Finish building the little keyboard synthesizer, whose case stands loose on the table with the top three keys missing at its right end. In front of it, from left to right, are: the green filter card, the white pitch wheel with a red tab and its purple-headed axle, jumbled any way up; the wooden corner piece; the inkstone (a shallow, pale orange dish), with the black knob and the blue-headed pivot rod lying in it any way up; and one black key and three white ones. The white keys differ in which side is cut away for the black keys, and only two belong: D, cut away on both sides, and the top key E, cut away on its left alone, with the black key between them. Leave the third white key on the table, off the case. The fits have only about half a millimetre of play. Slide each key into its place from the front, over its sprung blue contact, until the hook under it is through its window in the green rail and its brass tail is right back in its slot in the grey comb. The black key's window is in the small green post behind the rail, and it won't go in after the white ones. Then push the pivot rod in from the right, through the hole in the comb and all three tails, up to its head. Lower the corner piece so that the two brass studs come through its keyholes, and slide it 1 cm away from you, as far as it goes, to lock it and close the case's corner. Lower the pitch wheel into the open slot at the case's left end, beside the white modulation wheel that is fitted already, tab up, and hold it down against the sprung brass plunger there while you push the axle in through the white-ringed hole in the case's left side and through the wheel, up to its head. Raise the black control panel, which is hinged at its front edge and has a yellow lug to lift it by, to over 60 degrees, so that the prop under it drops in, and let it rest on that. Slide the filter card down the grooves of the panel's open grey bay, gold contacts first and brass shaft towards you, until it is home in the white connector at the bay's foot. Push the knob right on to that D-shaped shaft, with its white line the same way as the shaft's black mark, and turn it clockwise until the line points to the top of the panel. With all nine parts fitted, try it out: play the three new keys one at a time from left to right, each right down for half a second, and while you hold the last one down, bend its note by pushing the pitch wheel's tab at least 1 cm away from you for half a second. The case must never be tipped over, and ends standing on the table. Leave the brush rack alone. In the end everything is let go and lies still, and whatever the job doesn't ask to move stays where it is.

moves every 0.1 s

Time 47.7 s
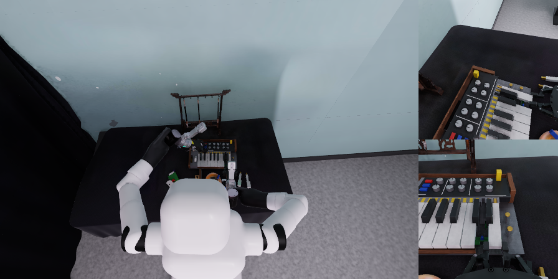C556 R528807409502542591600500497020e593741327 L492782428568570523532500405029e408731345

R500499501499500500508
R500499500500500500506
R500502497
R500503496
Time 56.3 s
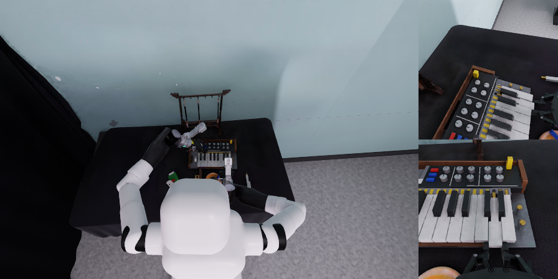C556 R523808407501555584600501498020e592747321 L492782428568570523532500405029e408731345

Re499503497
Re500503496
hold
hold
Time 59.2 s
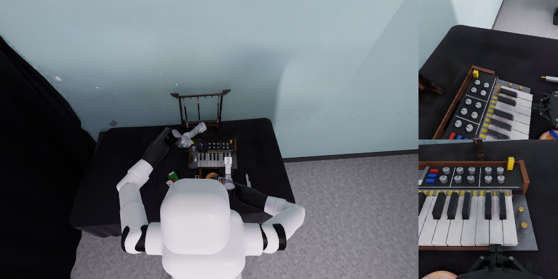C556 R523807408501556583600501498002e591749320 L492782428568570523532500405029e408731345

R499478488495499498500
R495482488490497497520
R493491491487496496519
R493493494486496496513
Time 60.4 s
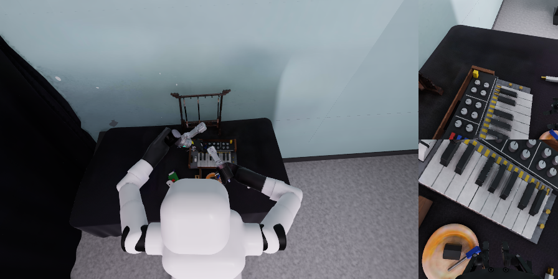C556 R516801400499588547583475550020e588736336 L492782428568570523532500405029e408731345

R505498502501455474500
R503499500501455474500
R504499500501455474500
R504500499501452473500e480412535
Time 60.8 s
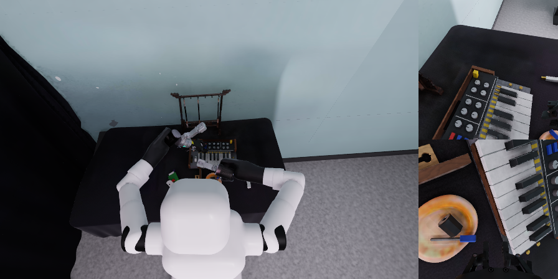C556 R515801400498588547527455585020e586717345 L492782428568570523532500405029e408731345

R506497502502448470500e466402533
R511494505503448468500e457411523
R511493506503452471500
R506497503502454473500
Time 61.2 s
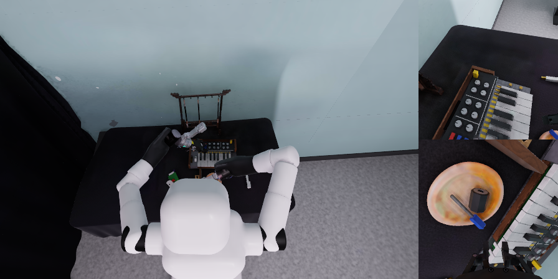C556 R516801400498588547446459574021e572687354 L492782428568570523532500405029e408731345

R506498501502454473500
R502498497494471484500e488483498
R500498494486488493500e510500498
R495497495483495499500
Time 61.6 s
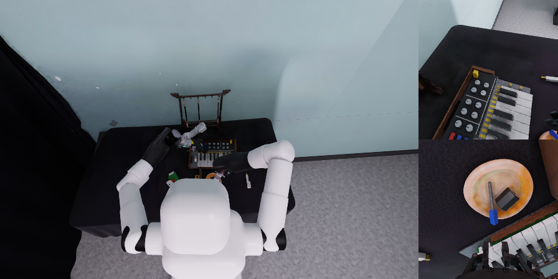C556 R516800399499593538416479551021e565679354 L492782428568570523532500405029e408731345

R493497494483495498500
R494497496485495498500e506512502
R494498496487495499500e510518503
R496501494488497501500
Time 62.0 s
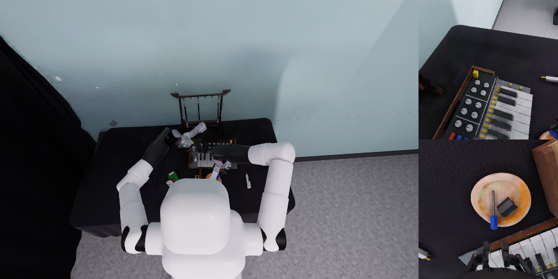C556 R513798396499599513412493546021e566683355 L492782428568570523532500405029e408731345

R495503495490497501500
R496506496490497500500
R496508495490497499500e499522505
R498506497495499499500e503518503
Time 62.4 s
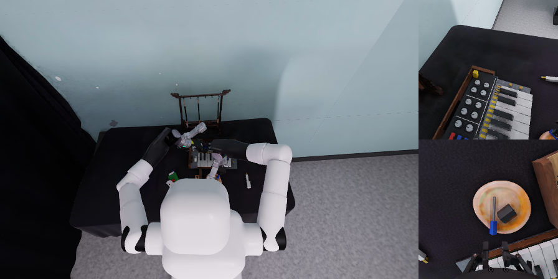C556 R511799395499600501409499542021e565687356 L492782428568570523532500405029e408731345

R498505496
R501502497
R501502497
R501502497
R501502498
R501502498
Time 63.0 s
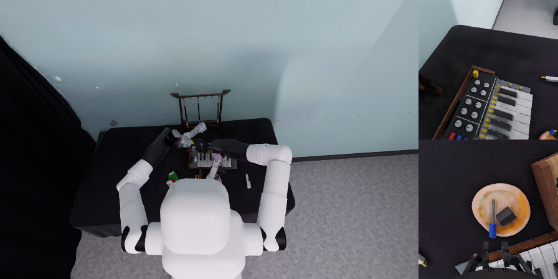C556 R511800394499600500410499543021e565689357 L492782428568570523532500405029e408731345

R501502498
R501501499
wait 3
R500508499
R500514499
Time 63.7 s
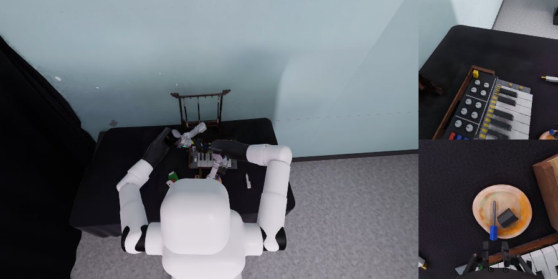C556 R511802394499600500410499543021e565690357 L492782428568570523532500405029e408731345

R500515499
R499512500
R499507500e502512501
R500506500e504512500
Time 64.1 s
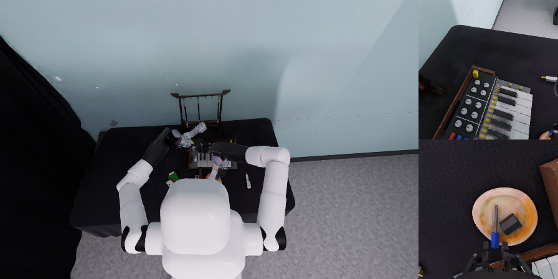C556 R511806394499600500410500543021e565694357 L492782428568570523532500405029e408731345

R499506500500501500500
R499507500
R499507500
R499507501
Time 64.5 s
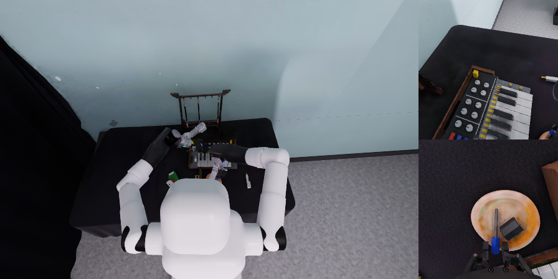C556 R511809393500600500410500543021e565696358 L492782428568570523532500405029e408731345

R500504501
hold
hold
hold
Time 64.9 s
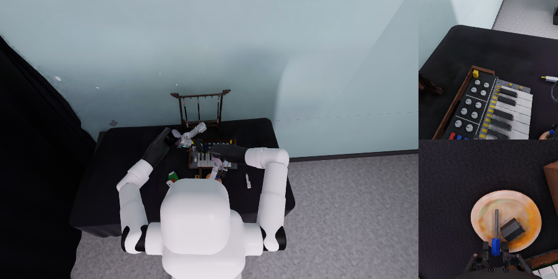C556 R511809393500600500410500543021e565697358 L492782428568570523532500405029e408731345

R499500501500500500479
R499500500500500500479
R500500500500500500489
R500500500500500500489
R500500500500500500489
R500494500
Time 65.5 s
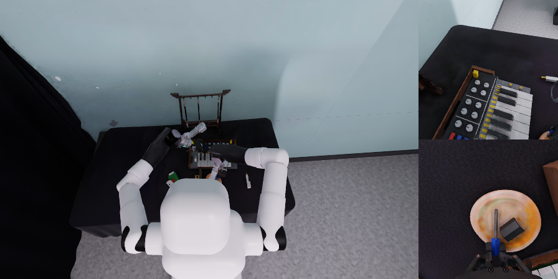C556 R511809394500600500410500543012e565696358 L492782428568570523532500405029e408731345

R500489500
R500472502
R500459502
R506467512506506504490
